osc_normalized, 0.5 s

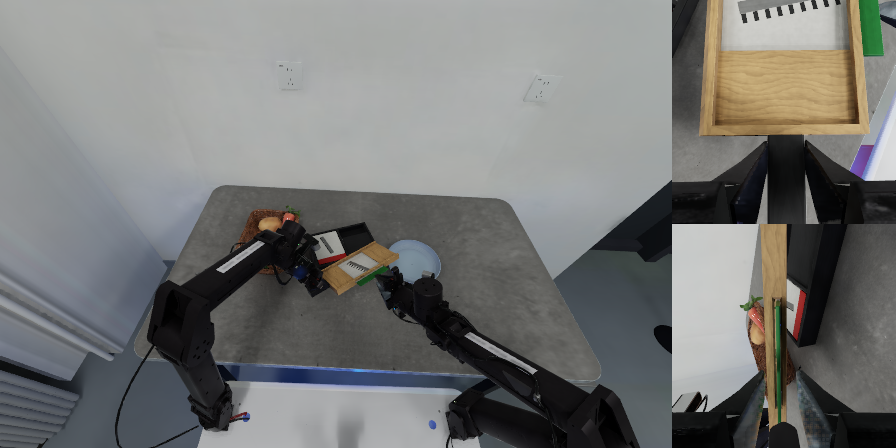R 308 -99 174, 74 53 -41, -34 -23 -91, 22. L 308 61 145, 1 -62 -79, -74 -53 41, 26. Camera -97 34 851, 67 -1 -74, 2 -100 3

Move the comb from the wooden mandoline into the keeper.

[0.073, 0.048, -0.041, 0.000, -0.002, 0.003, 0.57, 0.000, 0.000, 0.002, 0.000, 0.000, 0.000, 1.00]
